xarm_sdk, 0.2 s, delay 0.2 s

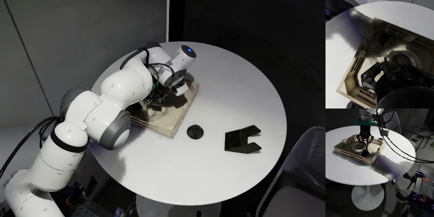R 656 3 40, -22 36 -91, 87 49 -1, 22. Camera -121 -517 1220, 52 31 -80, 52 -86 0
arm.set_servo_cartesian([656.2, 3.0, 39.9, -179.3, -25.0, 118.9])
arm.set_gripper_position(224)

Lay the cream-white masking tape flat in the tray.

arm.set_servo_cartesian([673.0, 34.2, 36.7, -180.2, -38.9, 112.3])
arm.set_gripper_position(4)
